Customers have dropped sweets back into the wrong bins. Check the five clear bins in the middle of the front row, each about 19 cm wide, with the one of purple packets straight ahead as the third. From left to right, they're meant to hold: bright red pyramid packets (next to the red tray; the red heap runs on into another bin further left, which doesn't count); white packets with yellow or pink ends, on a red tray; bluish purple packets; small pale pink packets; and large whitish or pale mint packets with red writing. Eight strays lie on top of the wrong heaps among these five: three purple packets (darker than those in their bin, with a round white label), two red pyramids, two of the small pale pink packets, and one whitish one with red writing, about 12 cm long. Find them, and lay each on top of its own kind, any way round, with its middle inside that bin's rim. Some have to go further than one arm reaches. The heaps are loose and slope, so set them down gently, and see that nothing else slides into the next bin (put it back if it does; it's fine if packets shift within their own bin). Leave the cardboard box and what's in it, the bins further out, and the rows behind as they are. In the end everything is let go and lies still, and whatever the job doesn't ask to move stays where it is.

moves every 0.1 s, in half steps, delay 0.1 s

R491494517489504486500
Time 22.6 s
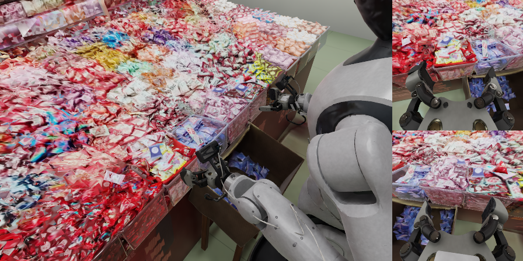C544 R571671474415525546548501588121e686651403 L497664383436524573575499566121e585639273

R480490533479506470500
R470464546479508470500
R467462549479508470500
R464462548481506472460
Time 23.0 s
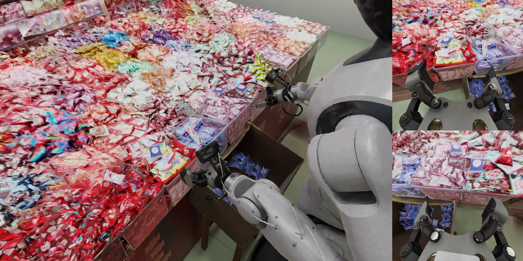C544 R568671481428555543554504584121e674659415 L497664383436524573575499566121e585639273

R464464548482506471460
R466468550481506469460
R464466551479506470469
R464468551478508469481e527316818
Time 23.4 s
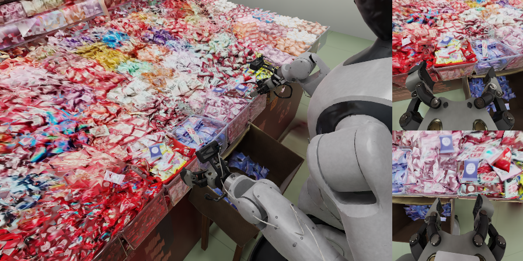C544 R560666487442574533558510581066e657658443 L497664383436524573575499566121e585639273

R489482567484508454492e513270788
R504488589484514447500e469270716
R506484605482518448500e438294641
R496490598481518456500e424342588
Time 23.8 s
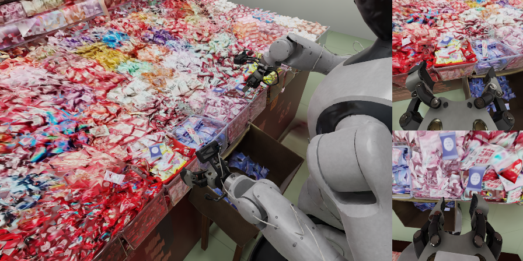C544 R555666493463591521560506580059e652631480 L497664383436524573575499566121e585639273

R488498591483518462500e415376554
R486508570493512478500e443428527
R484518538502504496500
R493520508
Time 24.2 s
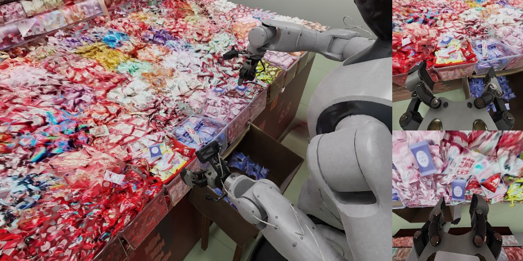C544 R553668505480597516567502575059e643615489 L497664383436524573575499566121e585639273

R502512499
R500504497
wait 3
R500508497505498493500
R499512496510496490500
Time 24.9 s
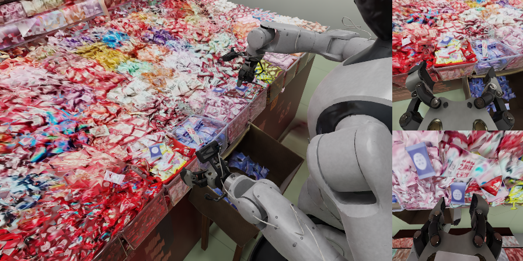C544 R553671506481597517566500575059e641615489 L497664383436524573575499566121e585639273

R495512494510494490500
R496506498508496494500e485474507
R498508501e493472508
R502506509
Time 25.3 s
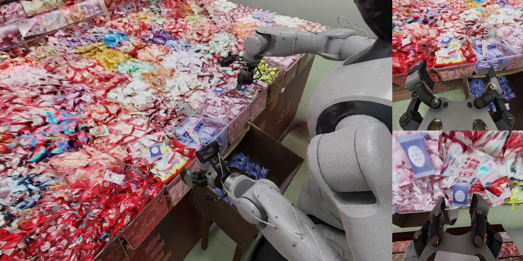C544 R552674504485597521564493577059e639613489 L497664383436524573575499566121e585639273

R503510508
R502514506
R502516503e500486503
R504516502e498484504
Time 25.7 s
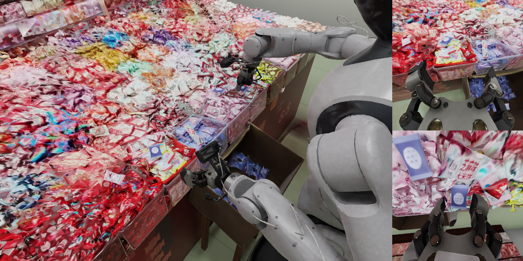C544 R552676505485597521564493577059e639612490 L497664383436524573575499566121e585639273

R503504508
R503500508
R501498504
R501498504
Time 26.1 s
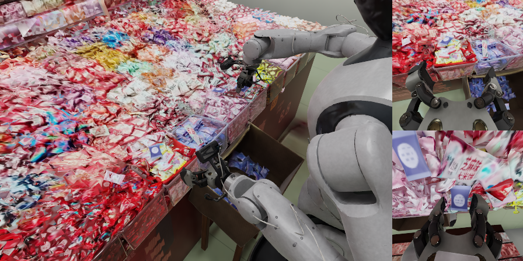C544 R552677505486597522564492576059e639610490 L497664383436524573575499566121e585639273

R501498504
R501498504
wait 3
R500500500500500500460
R500498500500500500460
R500498500500500500460
R500498500500500500462
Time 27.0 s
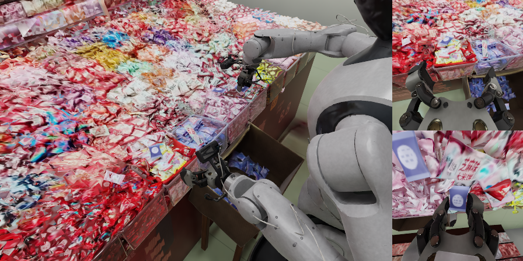C544 R552677505485596522564492576039e639610490 L497664383436524573575499566121e585639273

R500490497500500500462e498478504
R499480498500500500462e497470505
R496458501
R494448499
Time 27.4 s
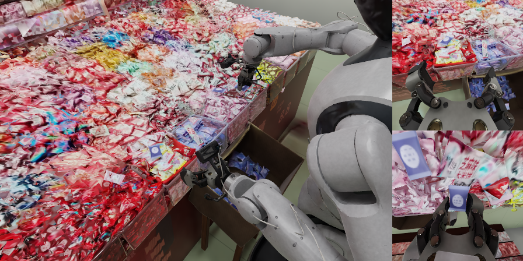C544 R553673505486597521565492576039e639606491 L497664383436524573575499566121e585639273

R496466498
R497486500
R499498498
hold
